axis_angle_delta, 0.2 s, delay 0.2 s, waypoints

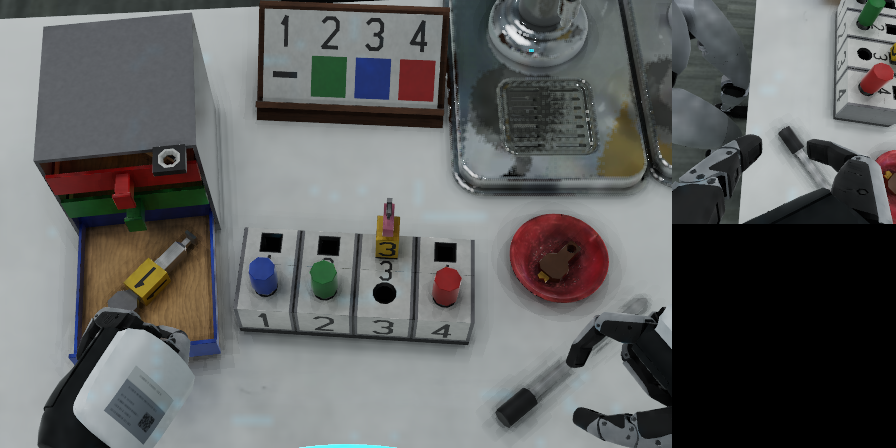R 218 -186 130, 2 69 -72, 99 6 9, 34, tips 11 108 170, 8 163 177, -1 112 105, -22 117 102, -41 128 102. L 260 206 75, 52 23 -82, 68 -69 24, 40, tips 14 106 164, 20 168 177, 17 111 102, 38 117 97, 57 126 94. Camera -18 -4 843, 48 3 -88, 2 -100 -3

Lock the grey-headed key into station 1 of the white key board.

right position: 0.0 0.0 0.0; rotation: 0.48 -0.84 0.26 0.1; gripper: 3.7; thumb: 0.0 0.0 0.0; index: 0.0 0.0 0.0; ring: 0.0 0.0 0.0; little: 0.0 0.0 0.0
left position: 3.5 -0.1 2.8; rotation: -0.71 0.07 0.70 28.8; gripper: 4.8; thumb: 0.0 0.0 0.0; index: 0.0 -0.1 0.0; little: 0.0 0.0 0.0
